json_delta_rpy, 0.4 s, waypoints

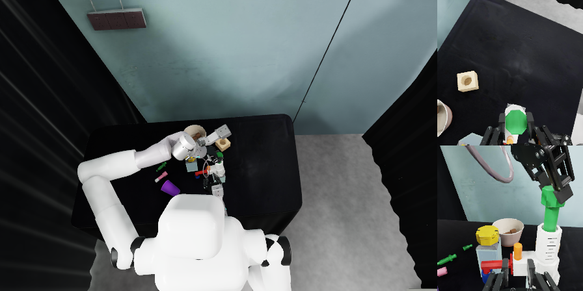R 361 -20 178, 96 23 -14, 23 -97 1, 27. L 420 -58 278, 28 -50 -82, -88 -48 -1, 32. Camera -96 -48 1296, 49 -1 -87, -1 -100 1

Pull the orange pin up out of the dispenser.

{"right": {"rotation": {"roll": 0.0, "pitch": 0.1, "yaw": 0.0}}, "left": {"position": {"x": -0.5, "y": 0.1, "z": -29.5}, "rotation": {"roll": 0.2, "pitch": 0.0, "yaw": -0.1}, "grip": 0.00}}
